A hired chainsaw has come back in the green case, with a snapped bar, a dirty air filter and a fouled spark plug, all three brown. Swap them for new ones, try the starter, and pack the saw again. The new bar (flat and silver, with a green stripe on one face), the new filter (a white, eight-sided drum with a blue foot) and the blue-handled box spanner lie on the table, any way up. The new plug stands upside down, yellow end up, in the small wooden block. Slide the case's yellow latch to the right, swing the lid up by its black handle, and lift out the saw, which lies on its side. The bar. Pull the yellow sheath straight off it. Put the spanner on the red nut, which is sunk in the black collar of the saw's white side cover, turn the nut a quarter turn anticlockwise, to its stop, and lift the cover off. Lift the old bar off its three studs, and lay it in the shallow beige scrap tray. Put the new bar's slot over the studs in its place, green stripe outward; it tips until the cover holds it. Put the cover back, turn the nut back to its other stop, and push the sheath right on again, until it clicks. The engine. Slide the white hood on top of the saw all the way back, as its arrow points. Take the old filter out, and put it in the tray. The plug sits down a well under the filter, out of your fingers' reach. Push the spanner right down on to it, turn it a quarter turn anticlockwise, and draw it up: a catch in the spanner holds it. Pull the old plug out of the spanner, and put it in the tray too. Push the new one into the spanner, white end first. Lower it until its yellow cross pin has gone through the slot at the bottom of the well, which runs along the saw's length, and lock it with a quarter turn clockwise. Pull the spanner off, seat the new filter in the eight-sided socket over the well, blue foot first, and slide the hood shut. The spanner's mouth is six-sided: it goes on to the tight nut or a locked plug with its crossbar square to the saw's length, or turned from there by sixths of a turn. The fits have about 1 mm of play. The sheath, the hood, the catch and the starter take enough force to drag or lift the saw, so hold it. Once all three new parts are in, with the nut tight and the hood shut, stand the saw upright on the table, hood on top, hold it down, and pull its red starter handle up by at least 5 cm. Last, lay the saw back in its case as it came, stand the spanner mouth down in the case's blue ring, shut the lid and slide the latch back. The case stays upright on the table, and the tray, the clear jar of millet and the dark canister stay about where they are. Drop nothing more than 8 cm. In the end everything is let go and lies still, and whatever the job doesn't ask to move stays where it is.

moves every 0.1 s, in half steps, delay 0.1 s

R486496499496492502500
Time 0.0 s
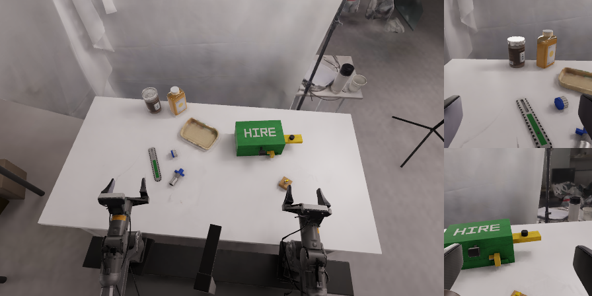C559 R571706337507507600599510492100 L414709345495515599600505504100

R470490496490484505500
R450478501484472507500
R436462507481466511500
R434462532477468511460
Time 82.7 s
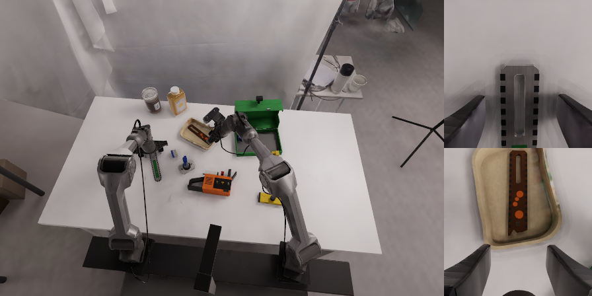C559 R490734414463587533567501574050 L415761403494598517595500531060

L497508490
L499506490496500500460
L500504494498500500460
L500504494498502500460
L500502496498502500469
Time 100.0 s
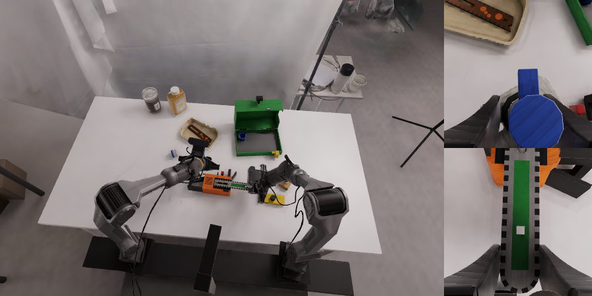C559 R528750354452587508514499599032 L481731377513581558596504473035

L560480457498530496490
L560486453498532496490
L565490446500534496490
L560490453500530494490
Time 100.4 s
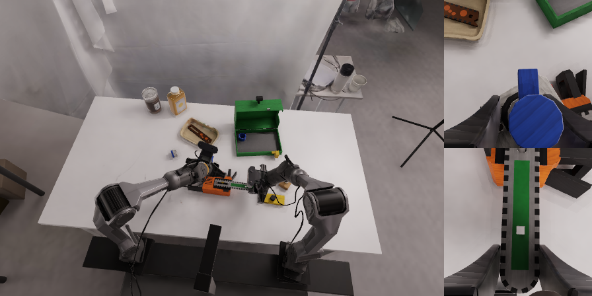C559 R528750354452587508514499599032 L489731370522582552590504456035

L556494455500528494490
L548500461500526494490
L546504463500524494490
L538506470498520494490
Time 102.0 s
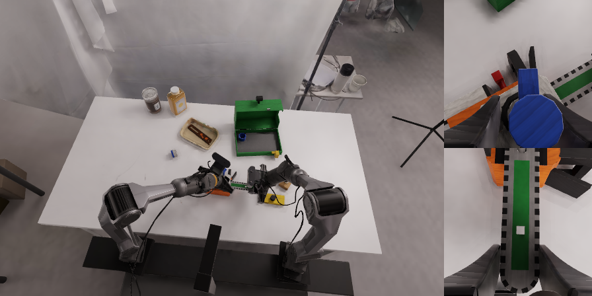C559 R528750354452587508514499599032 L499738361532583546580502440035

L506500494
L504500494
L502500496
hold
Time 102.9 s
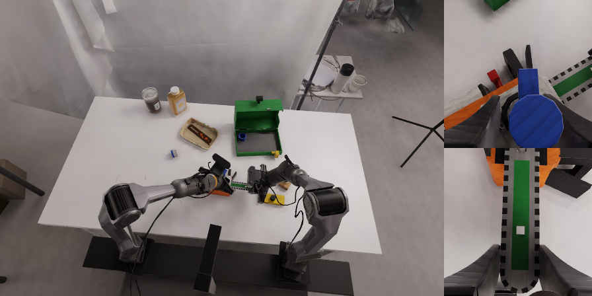C559 R528750354452587508514499599032 L500738360534582546579501439035

L498518502
L496520504
L496524504498500500490
L496522504
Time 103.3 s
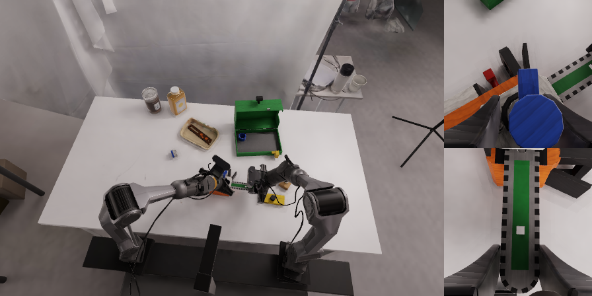C559 R528750354452587508514499599032 L501740360536582545578500438035

L496522504
L496526504
L498526502
L498520502
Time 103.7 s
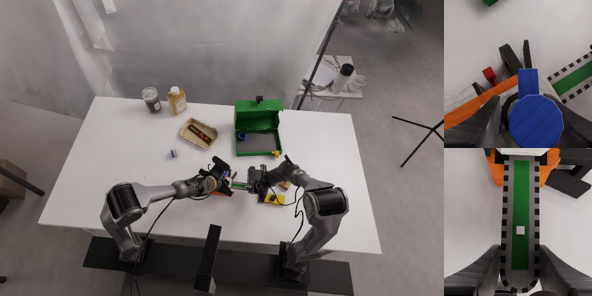C559 R528750354452587508514499599032 L500742360536582545578500437035

L496514502
L496508504
L496508504
L496508504
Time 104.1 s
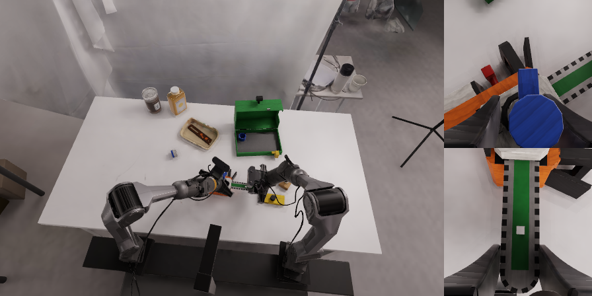C559 R528750354452587508514499599032 L500744360536582545578500437035

L498508502
L498506502
L498504502
L498504502
L498504502
L498504502
L498504502
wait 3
L498502500498498502521
L498502500498498502521
L498502500500498502517
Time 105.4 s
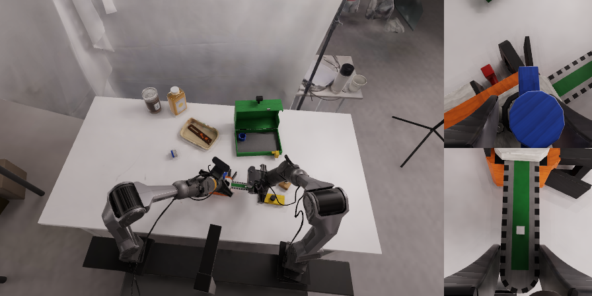C559 R528750354452587508514499599032 L500744360536582545578500438045

L502496498
L502496498
L500496498
hold
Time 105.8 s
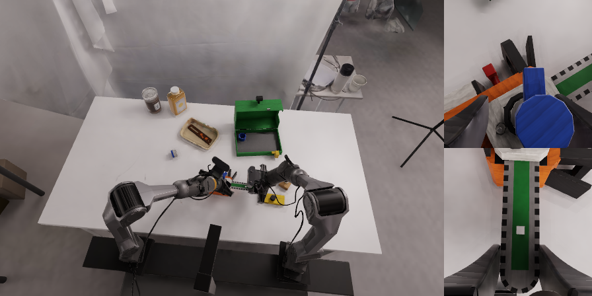C559 R528750354452587508514499599032 L500745360535582545579500438054

L491478488
L487458477
L489446477498484500500
L493442478498470498500
L499444486496458496500
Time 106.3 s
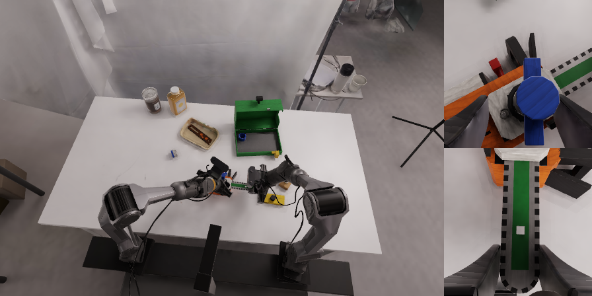C559 R528750354452587508514499599032 L498740358529584547583502444054

L504444492498454496500
L504444496500454496500
L504446496500454498500
L502454496498454498500
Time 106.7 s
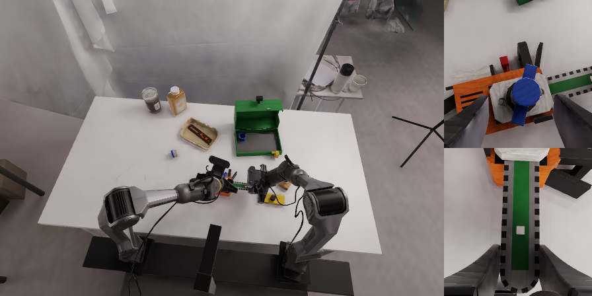C559 R528750354452587508514499599032 L499731357517584552595500468054

L500456496498456500500
L498460498498466500500
L500464498498476498500
L500478498498488498500
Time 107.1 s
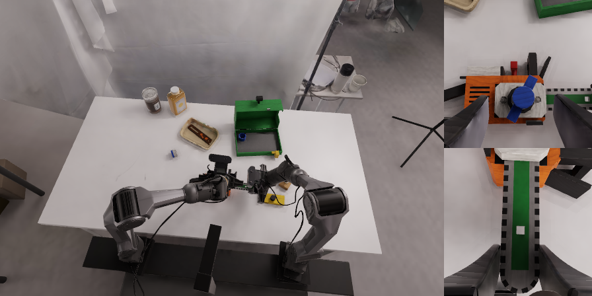C559 R528750354452587508514499599032 L499725357505583555599502488054

L502488496
L504494494
L504496494
L506496494
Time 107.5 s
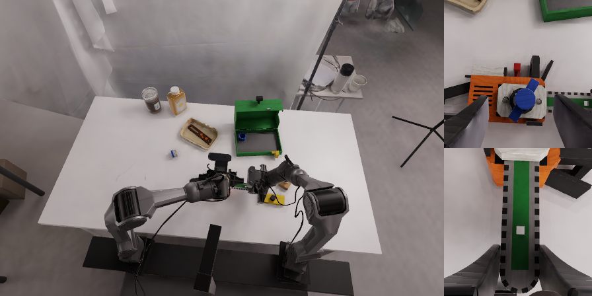C559 R528750354452587508514499599032 L498724357504584555600502490054

L506496496
L504494496
L502496498
hold
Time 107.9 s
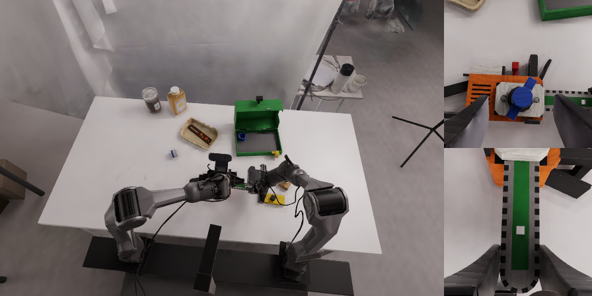C559 R528750354452587508514499599032 L499724357504584554600501491054

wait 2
L501510510
L501522518500502500500
L501530522
L499536524500504500500
L497530518
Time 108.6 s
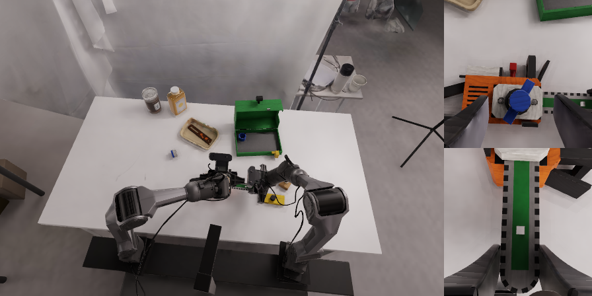C559 R528750354452587508514499599032 L500726358506584554600500490054

L497522514
L497514510
L494512508
L492512508
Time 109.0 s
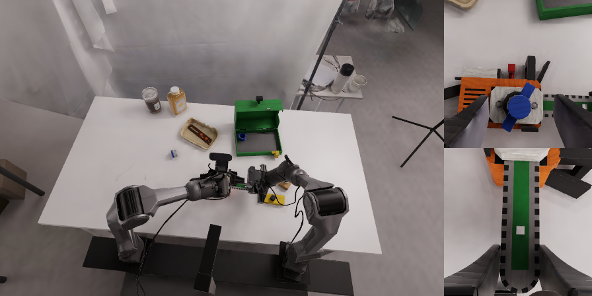C559 R528750354452587508514499599032 L500727359506584554599499490054

L492512508
L494508506502502504460
L498504504502502502460
L500502502500500502460
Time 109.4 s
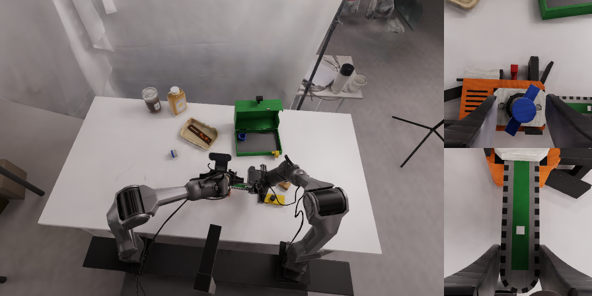C559 R528750354452587508514499599032 L499728360506584554599500489021

L500500502500500500479
L500500500500500500482
L500500500500500500482
L500500500500500500482
L500500500500510500490
L500500502500520500490
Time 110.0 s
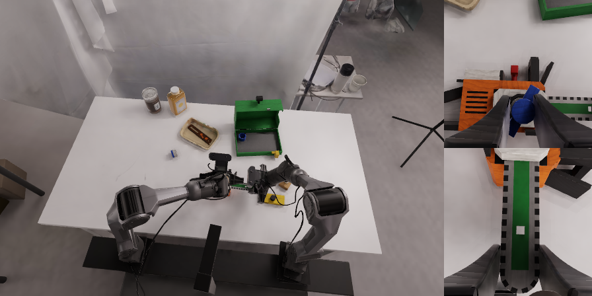C559 R528750354452587508514499599032 L499728360506584554599501488018

L502500500500532500490
L502500500500540500490
L502500500500544500490
L502500500500546500490
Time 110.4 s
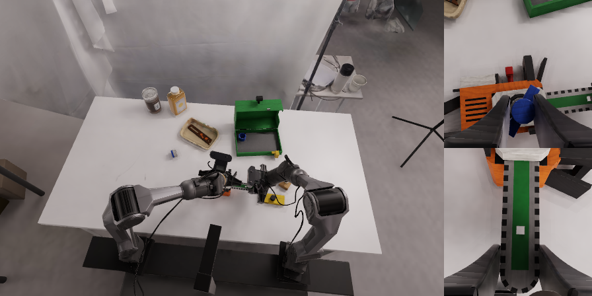C559 R528750354452587508515499599032 L500729360515584552596501471018

L502500498502546500490
L504500498502546500490
L504500498502546500490
L504500498500548500490
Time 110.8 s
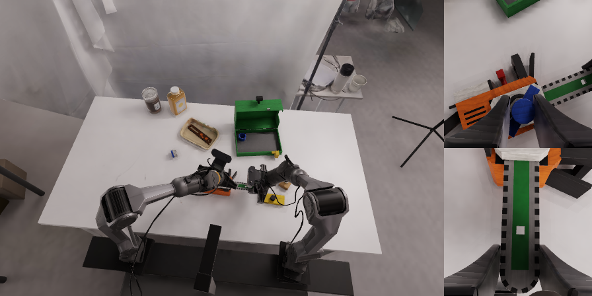C559 R528750354452587508515499599032 L500728360527584547586501448018

L504500498502548500490
L504500498502548500490
L502500496502548500490
L502500498502548500490
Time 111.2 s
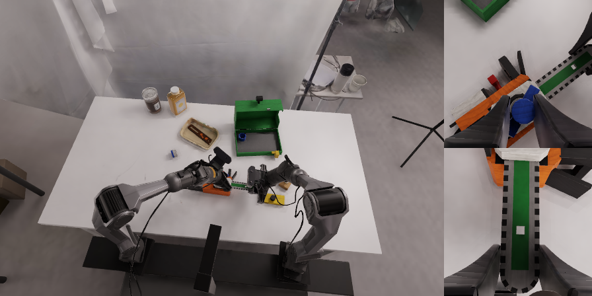C559 R528750354452587508515499599032 L500728360540584536567500426018

L502500496502548500490
L502500496502546500490
L502500496502546500490
L502500494502548500490
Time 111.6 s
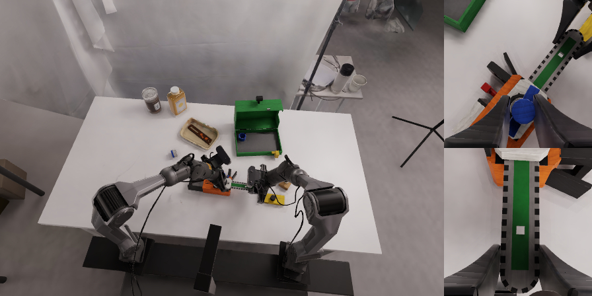C559 R528750354452587508515499599032 L500728359548584525546500411018

L502500494500548502490
L502500496500548502490
L502500494500548502490
L502500494500550500490
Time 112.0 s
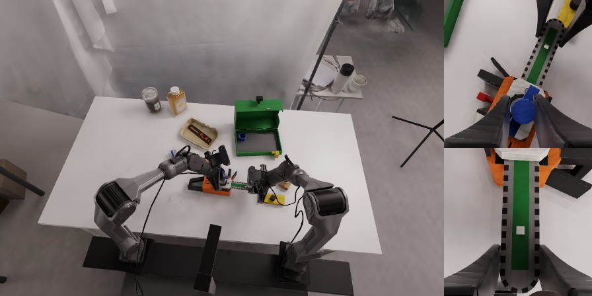C559 R528750354452587508515499599032 L500728359553584512522500402018

L502500494500550500490
L502500492500550500490
L502500492500548500490
L502500492500548500490
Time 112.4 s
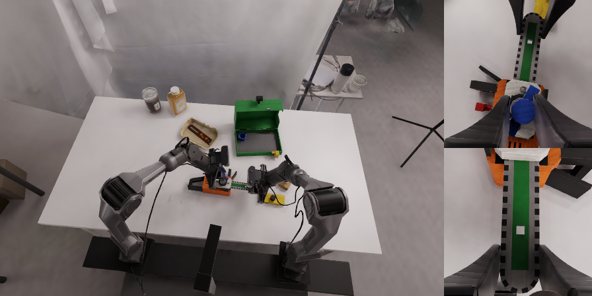C559 R528750354452587508515499599032 L501728359554584499499500400018

L502500494500548500490
L500500494500548500490
L500500494500538500490
L500500494500530500490
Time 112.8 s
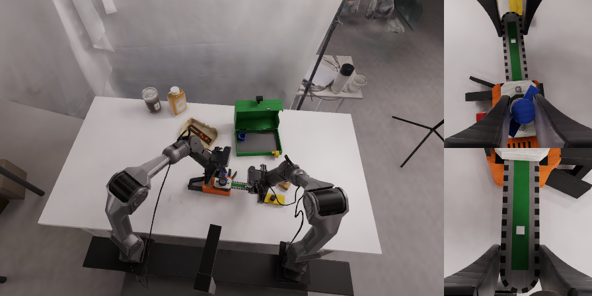C559 R528750354452587508515499599032 L500728358552584486474500403018

L502500496500518498490
L502500498500512498490
L502500496500498498490
L504500496500488498490
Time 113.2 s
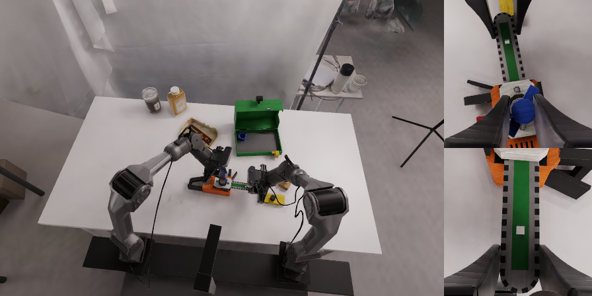C559 R528750354452587508515499599032 L500728358551584482468499405018

L504500496500482498490
L504500496498478500490
R500500500502500500521 L504480496498482500490
R500500500502500500521 L504462494498486498490
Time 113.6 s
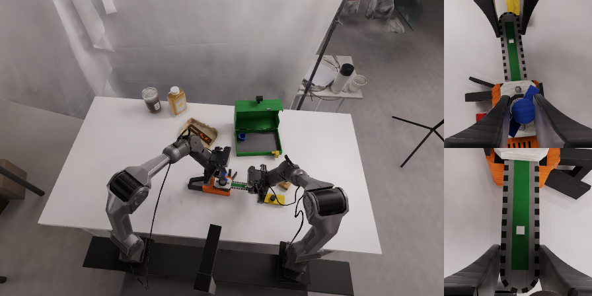C559 R528750354452587508514499599033 L500728358552584486475500403018

R500500500502500500517 L500442498500490498490
L498426500502490496490
L487428523504482494490
L474438543504474492490
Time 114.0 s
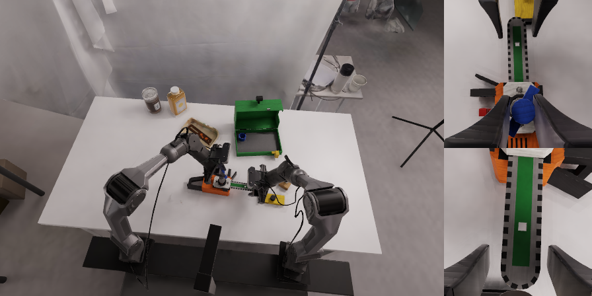C559 R528751354452587508512498599052 L499722360553584491484500401018

L461458560502466492490
L456474567502464492490
L469480548502472492490
R516474497 L466492546502470492490
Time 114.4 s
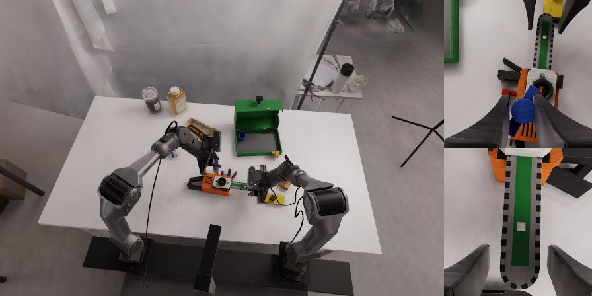C559 R528751354452587508513498599052 L492719371555584502502501400018

R534452494500502498500 L462502546500468492490
R534454490 L470500538500472492490
R551480485495498490500 L470504536500472492490
R567500482497498486500 L468510536500470494490
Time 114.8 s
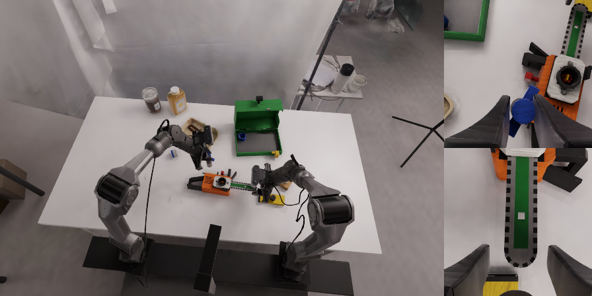C559 R533745353452588509515498599052 L485722377554584509515501401018

R573510484497498484500 L466512536500470494490
R577518474497496482500 L464516534500468494490
R580524464495494480500 L460522532500468494490
R578524462493494480500 L460524530498470496490
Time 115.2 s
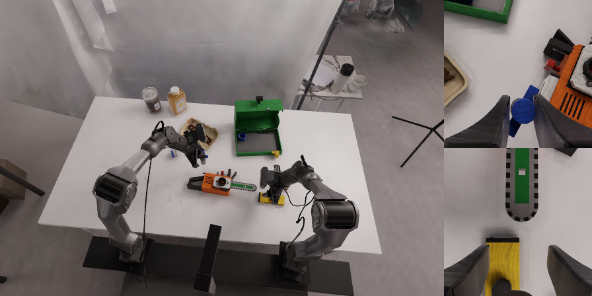C559 R546747350461592509517498599052 L477728383551584518532501405018

R556516471495494486500 L475510521500478494490
R539512478495494490511 L479512517500480496490
R529508482498494492511 L481518515498480496490
R525508483498494494505 L479520515498480496490
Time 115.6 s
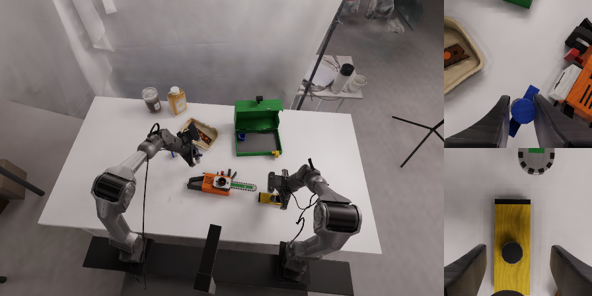C559 R553749347466594507516499599059 L472731386548584523541501409019

R523506485498496494500 L481516513498482496490
R519506487498496494500 L487512511498484496490
R515504489498496496500 L494506508500488494490
R512502493 L500506506500490494490
